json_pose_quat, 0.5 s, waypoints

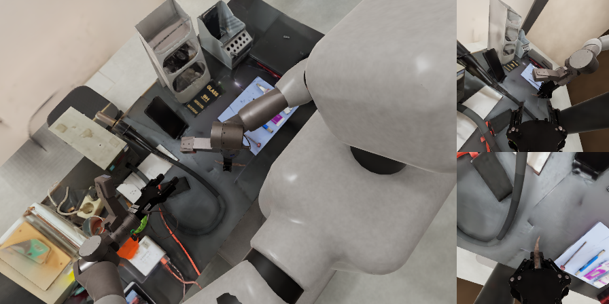R 250 -7 66, -2 0 -100, 53 -85 -1, 12. L 329 173 198, 9 -95 -31, -76 -27 60, 56. Camera 56 219 1112, 20 -23 -95, -76 -65 0
{"right": {"position": [0.250, -0.007, 0.066], "rotation": [0.003, -0.962, -0.273, 0.010], "gripper": 0.012}, "left": {"position": [0.329, 0.173, 0.198], "rotation": [0.518, 0.744, -0.314, 0.281], "gripper": 0.056}}

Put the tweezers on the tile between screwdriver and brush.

{"right": {"position": [0.255, -0.008, 0.070], "rotation": [0.002, -0.959, -0.282, 0.002], "gripper": 0.007}, "left": {"position": [0.328, 0.174, 0.197], "rotation": [0.517, 0.745, -0.314, 0.281], "gripper": 0.057}}
